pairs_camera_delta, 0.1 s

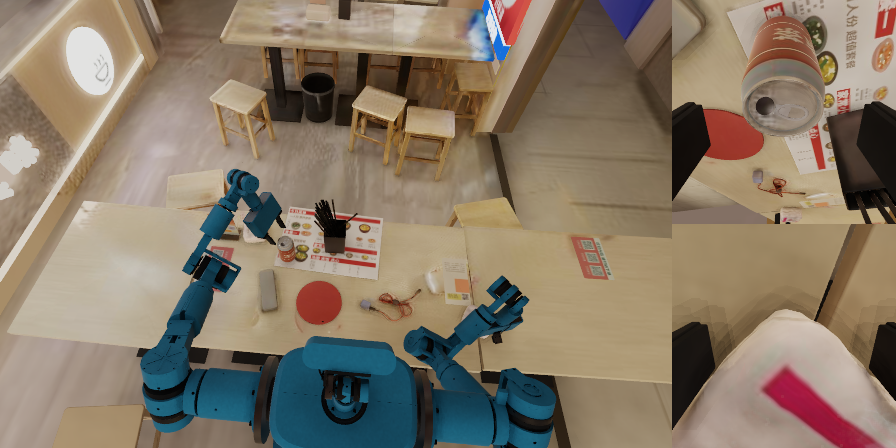R 538 395 1331, -1 54 84, -98 18 -13, 72. L -223 37 1391, 33 63 70, 39 -77 50, 72. Camera 1351, 1 -55 -84

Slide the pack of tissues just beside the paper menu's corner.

R: position x=+0 y=-14 z=+11 rotation rx=-0.3 ry=-2.1 rz=-3.9 | L: position x=+0 y=+0 z=+0 grip=-1
